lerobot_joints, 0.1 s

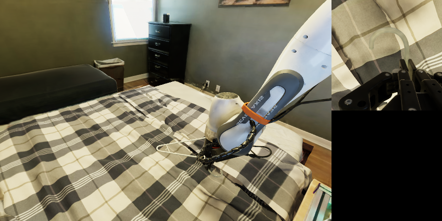R joints 12 13 -1 -150 5 162 26, 423 80 156, -1 3 -100, 35 94 2, 7. Camera 189 540 721, 65 -56 -52, -63 -77 4
{"j1.pos": 12.1, "j2.pos": 12.8, "j3.pos": -1.3, "j4.pos": -149.7, "j5.pos": 4.7, "j6.pos": 162.1, "j7.pos": 26.3, "grip.pos": 8}

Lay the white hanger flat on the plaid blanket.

{"j1.pos": 15.4, "j2.pos": 13.7, "j3.pos": 0.5, "j4.pos": -147.8, "j5.pos": 1.8, "j6.pos": 162.2, "j7.pos": 26.2, "grip.pos": 0}
